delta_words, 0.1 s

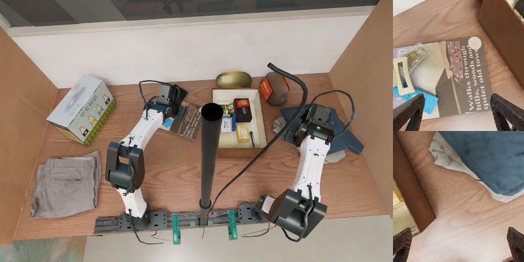R 387 790 378, 18 91 36, 90 0 -44, 92. L -89 833 555, 27 80 54, 88 2 -48, 68. Camera 1007, -1 88 47, 100 2 0

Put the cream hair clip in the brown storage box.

R open 1 L left 48 down 17 away 11 tipnear 3 ccw 10 tipleft 1 close 7
